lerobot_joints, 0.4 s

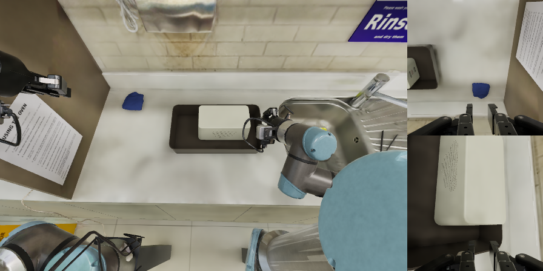R joints 72 -85 148 -193 -66 75, 496 -209 290, 67 21 -71, 72 2 69, 24. L joints 71 -126 113 -105 -82 -17, 378 354 587, 47 -2 -88, 1 100 -1, 24. Camera 77 -1 932, 48 3 -88, 3 -100 -1
{"right_j1.pos": 72.3, "right_j2.pos": -84.8, "right_j3.pos": 148.5, "right_j4.pos": -192.8, "right_j5.pos": -66.2, "right_j6.pos": 74.9, "right_grip.pos": 27, "left_j1.pos": 71.2, "left_j2.pos": -126.0, "left_j3.pos": 113.3, "left_j4.pos": -104.6, "left_j5.pos": -82.2, "left_j6.pos": -16.5, "left_grip.pos": 27}

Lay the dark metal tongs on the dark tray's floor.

{"right_j1.pos": 72.3, "right_j2.pos": -84.8, "right_j3.pos": 148.5, "right_j4.pos": -192.8, "right_j5.pos": -66.2, "right_j6.pos": 74.9, "right_grip.pos": 27, "left_j1.pos": 71.2, "left_j2.pos": -126.5, "left_j3.pos": 112.9, "left_j4.pos": -103.2, "left_j5.pos": -81.8, "left_j6.pos": -15.9, "left_grip.pos": 28}
